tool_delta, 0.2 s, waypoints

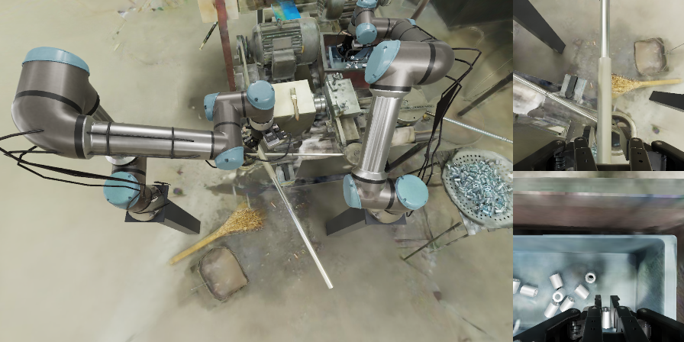R 439 1040 998, 0 100 0, -100 0 -1, 14. L 5 870 425, 0 100 0, -90 0 -44, 40. Camera 1846, -2 94 34, 100 2 0

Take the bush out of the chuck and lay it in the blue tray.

R500501520500500500486 L500500500500500500499
